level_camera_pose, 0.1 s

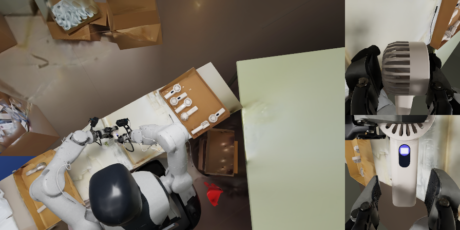R -348 1295 114, -75 66 -3, 62 71 33, 59. L -390 1319 175, 62 71 32, 57 -69 43, 53. Camera 1490, -1 98 21, 100 1 0
R413824278425566497562571533059 L402830294562571532557431543053

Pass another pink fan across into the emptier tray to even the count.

R422816279425567497562571533063 L399829292562572532557431544012
